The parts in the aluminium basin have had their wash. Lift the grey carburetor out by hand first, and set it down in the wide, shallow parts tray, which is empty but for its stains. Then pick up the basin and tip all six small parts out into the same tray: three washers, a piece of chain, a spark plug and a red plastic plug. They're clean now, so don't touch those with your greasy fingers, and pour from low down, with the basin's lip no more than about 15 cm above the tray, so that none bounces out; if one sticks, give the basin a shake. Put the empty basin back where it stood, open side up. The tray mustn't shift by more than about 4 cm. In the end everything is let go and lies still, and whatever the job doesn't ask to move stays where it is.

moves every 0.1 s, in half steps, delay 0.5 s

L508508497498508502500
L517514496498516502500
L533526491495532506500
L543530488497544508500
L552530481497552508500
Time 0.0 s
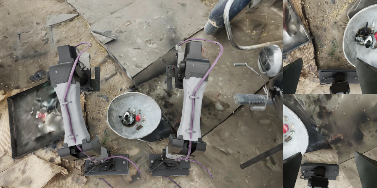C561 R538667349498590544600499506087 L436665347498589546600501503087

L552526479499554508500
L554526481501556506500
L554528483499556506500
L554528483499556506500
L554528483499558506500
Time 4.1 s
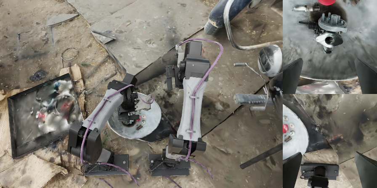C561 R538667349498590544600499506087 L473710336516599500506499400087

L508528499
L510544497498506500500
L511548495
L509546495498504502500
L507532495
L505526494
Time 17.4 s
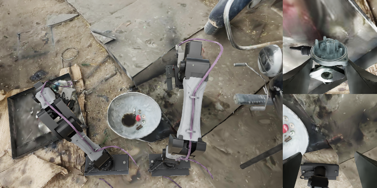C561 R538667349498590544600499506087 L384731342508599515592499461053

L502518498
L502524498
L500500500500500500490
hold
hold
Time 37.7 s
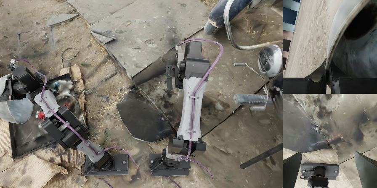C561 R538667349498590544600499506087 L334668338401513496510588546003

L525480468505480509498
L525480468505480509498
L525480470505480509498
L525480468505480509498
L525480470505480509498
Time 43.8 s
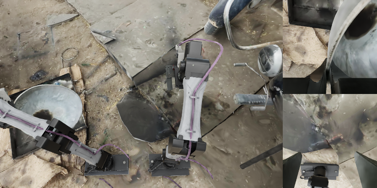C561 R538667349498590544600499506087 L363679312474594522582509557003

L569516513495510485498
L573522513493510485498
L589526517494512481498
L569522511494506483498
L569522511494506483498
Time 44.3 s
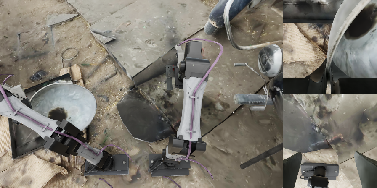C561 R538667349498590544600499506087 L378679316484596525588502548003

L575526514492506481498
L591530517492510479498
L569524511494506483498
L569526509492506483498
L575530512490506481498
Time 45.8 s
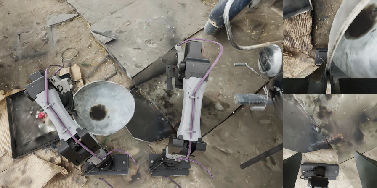C561 R538667349498590544600499506087 L420686327513597521596482521003

L556550508483506486498
L555564514483508486498
L565578515479512486498
L552566505479508486498
L546572503477506488498
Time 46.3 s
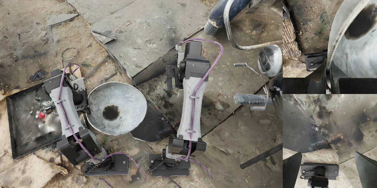C561 R538667349498590544600499506087 L433692331523596517596475511003

L544580502479506490498
L540574500479506490498
L537572492477504490498
L531568491481504492498
L527560491481504492498
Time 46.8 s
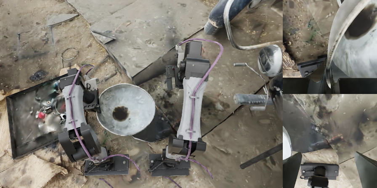C561 R538667349498590544600499506087 L443701335528595512596471502003

L524556484481502494498
L520554486482502494498
L518548484482500494498
L516546482481500494498
L514544481482500494498
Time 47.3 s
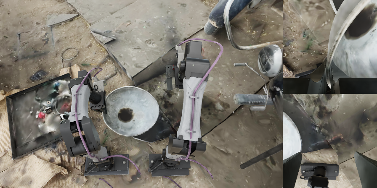C561 R538667349498590544600499506087 L448711338531595509595469498003

L514544483484498494498
L512542481482498496498
L512542479482498496498
L512540479482500496498
L512540479482500496498
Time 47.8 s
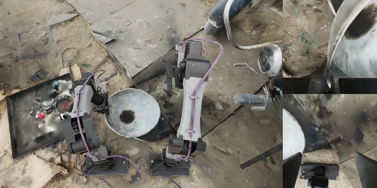C561 R538667349498590544600499506087 L449716339532595507595468496003

L512536479482500496498
L510532479484500496498
L510530479484498496498
L510528481484498496498
L510526481484498496498
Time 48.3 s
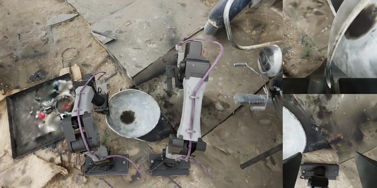C561 R538667349498590544600499506087 L450719339532594507595468497003

L510526481484500496498
L510526481484500496498
L510526481484498496498
L510526481484500496498
L510526481484500496498
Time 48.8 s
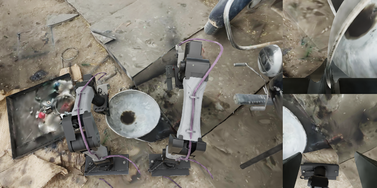C561 R538667349498590544600499506087 L450720339532594506595468497003

L510526481484500496498
L510526481484498496498
L510526481484498496498
L510522483486498497498
L510518485488500497498
L507516487490500497498
L505514488492500497498
L505510490494500497498
L505510490494500497498
L505510490494500497498
L505510490494500499498
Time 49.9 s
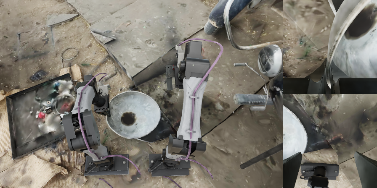C561 R538667349498590544600499506087 L450721338533594503594467498003

L505510492494500499498
L503508494
L503508494
L501506494
L503506494496498500540
L501506494496498500540
L497508494494500501540
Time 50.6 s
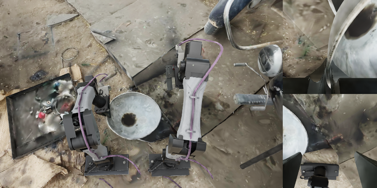C561 R538667349498590544600499506087 L451722337533594502594467498003

L491510493493500505540
L487512493495500508539
L485512492495500510520
L485512490493500509500
L485512492493500509500
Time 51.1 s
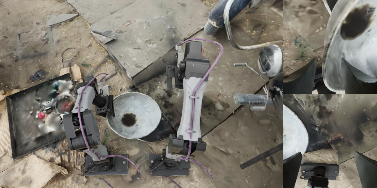C561 R538667349498590544600499506087 L453722337537593503593463499044

L485512492493500509500
L485512492493500509500
L479496492493500511500
L473482491495500512500
L462450498501500510500
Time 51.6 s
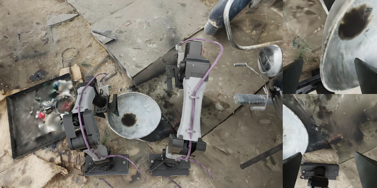C561 R538667349498590544600499506087 L453721337538592503592462498086

L453426509509500513500
L450408515523496512500
L456402516535494514500
L465410510535494514500
L475424508529496511500
L481454504517498508500
L481476504511500507500
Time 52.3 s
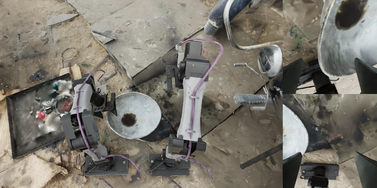C561 R538667349498590544600499506087 L451714335539592500592461502086

L482486502507502509500
L482488502507502509500
L482488502507502509500
L482488502507500509500
L482488502507500509500
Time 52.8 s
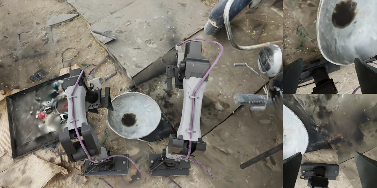C561 R538667349498590544600499506087 L449700337537592515593463500086

L482488500507500509500
L482488500505500509500
L482488500505500509500
L482488500507500511500
L482488502507500511500
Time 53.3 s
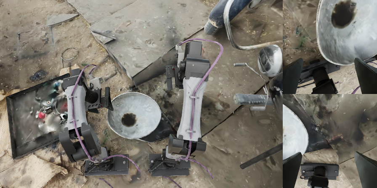C561 R538667349498590544600499506087 L449700337537591515593462500086

L482488500505500511500
L482488498505500509500
L482488500505500511500
L482488500507502511500
L482488500507500511500
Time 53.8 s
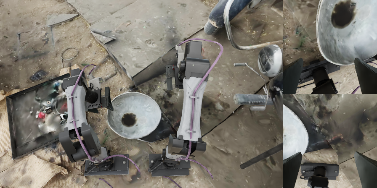C561 R538667349498590544600499506087 L449700337538591515592462500086

L482488500507500511500
L482488500505500509500
L482488498505500509500
L482488500505500511500
L482488502505502511500
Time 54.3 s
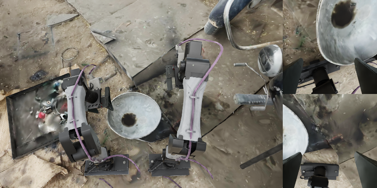C561 R538667349498590544600499506087 L449700337538591515592462500086

L482488502507502511500
L482488502507500511500
L482490500505500511500
L482490500505500511500
L482490500505500509500
L482490500505500509500
L484490500505502511500
L484490500505502511500
L482490500505500511500
L482490500505500511500
L482490498505500509500
L482490498505500509500
L484490498505502511500
L484490500505502511500
done
